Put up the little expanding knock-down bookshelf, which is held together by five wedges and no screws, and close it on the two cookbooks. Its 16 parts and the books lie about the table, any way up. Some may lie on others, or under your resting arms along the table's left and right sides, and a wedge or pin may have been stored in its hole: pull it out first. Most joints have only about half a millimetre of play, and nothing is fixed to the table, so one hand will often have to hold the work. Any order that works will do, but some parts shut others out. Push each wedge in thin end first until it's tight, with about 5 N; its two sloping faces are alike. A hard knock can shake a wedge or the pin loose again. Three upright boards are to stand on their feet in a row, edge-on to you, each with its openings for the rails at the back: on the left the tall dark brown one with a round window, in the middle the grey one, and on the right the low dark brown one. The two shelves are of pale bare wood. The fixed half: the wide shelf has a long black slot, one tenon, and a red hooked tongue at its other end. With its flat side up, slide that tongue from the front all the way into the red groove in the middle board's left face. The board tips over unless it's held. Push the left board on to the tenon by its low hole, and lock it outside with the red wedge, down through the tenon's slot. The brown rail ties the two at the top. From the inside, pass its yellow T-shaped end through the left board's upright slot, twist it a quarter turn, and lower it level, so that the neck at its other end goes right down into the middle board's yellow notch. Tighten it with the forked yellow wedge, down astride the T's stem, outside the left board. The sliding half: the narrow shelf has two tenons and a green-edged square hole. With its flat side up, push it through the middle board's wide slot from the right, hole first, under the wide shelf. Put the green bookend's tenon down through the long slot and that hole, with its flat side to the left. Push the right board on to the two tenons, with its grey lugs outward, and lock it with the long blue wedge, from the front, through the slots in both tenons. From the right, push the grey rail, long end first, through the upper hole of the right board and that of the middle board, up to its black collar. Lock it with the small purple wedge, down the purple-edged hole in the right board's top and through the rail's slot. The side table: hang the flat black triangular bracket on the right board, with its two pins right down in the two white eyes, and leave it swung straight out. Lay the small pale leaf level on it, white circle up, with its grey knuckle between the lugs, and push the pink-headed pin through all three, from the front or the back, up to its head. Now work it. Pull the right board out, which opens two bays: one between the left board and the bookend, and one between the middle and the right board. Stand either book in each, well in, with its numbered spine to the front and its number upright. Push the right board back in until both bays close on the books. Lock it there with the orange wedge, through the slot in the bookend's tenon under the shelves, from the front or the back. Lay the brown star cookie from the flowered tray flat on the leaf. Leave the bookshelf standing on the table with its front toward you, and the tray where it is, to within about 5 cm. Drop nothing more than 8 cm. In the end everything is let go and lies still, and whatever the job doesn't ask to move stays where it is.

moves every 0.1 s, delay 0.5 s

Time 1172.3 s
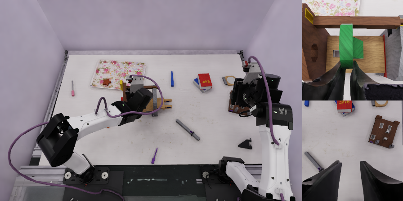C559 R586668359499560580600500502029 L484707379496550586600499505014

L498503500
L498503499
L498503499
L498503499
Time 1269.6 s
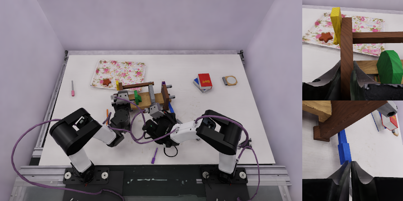C559 R529726370524527593572431501000 L465707384485498599599499515014

R489509507498498503500 L519506496498511501490
R494512503496498499500 L511504498499507501490
R497513501496498497500 L504502499500503500490
R499514499495498495500 L497500500500499499490
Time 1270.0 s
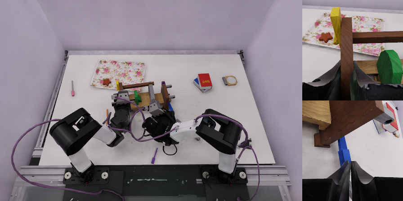C559 R527724372523526594576435500000 L466707385486498599599500514014

R501514493495498496500 L498500500
R502514488495498496500
R503513485496498497500
R503512487496499498500
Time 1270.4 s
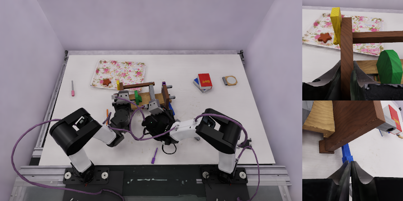C559 R526724373522526594578437500000 L466707385487498599599500513014

R505511487497499498500
R505508489497500499500
R506507488
R507506488
R508506488
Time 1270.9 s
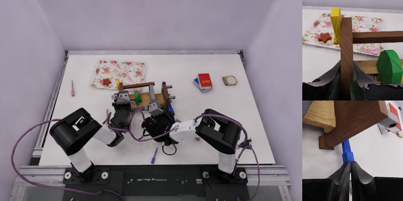C559 R526726371521527594576435502000 L466707385487498599599500513014

R506504489
R505502493
R504501496
R504501498
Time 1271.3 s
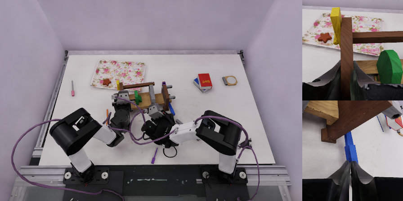C559 R527727368521529594576435503000 L466707385487498599599500513014

R504501498
R504501498
R503501499
R502500499
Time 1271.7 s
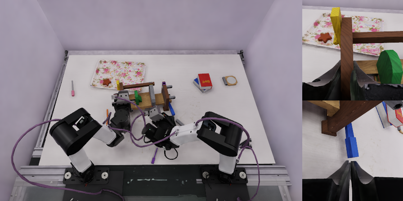C559 R527727366521530593575434504000 L466707385487498599599500513014

hold
hold
hold
hold
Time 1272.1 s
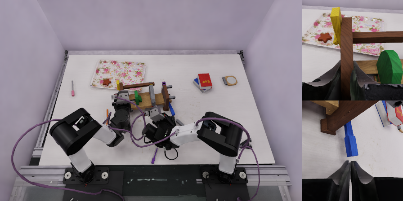C559 R528728365521530593575434504000 L466707385487498599599499513014

hold
hold
hold
hold
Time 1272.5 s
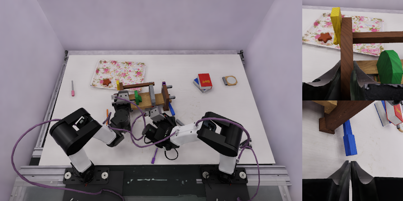C559 R529728365522530593575434503000 L466707385486498599599499514014

hold
R502503505
R504505509
R504505510
R502505511
R500504511
R498504509
R498505508499499500500
R497505507499499501500
R497505506
R498505506
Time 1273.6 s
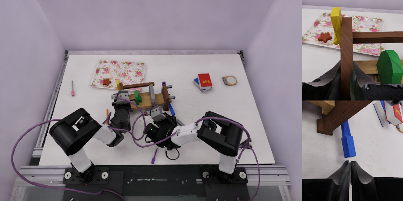C559 R529728367522528593576435502000 L466707385486498599599499514014

R498505505
R498504505
R497504505
R497504505
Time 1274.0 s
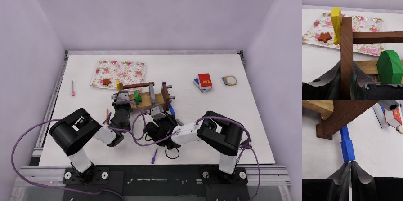C559 R529727368522528594576435501000 L466707385486498599599499514014

R497503505
R496503505
R496502505
R496501505
R495501505
R495500505
R494501505
R494501506
R494502507
R494503507
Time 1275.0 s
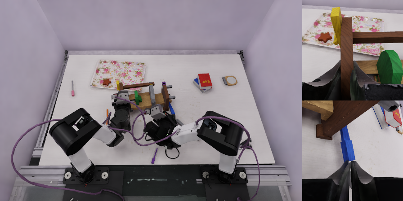C559 R529727368522528594576435502000 L466707385486498599599499514014

R495504506498499500500
R495505504498499499500
R495505504
R495505504
R495504504
R495504504
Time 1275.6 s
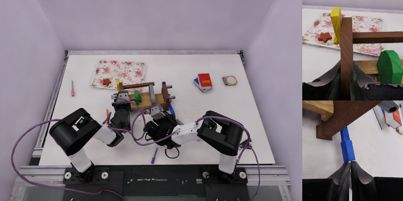C559 R529727368522528594576435502000 L466707385486498599599499514014

R496503504
R496502504
R496501503
R497501502
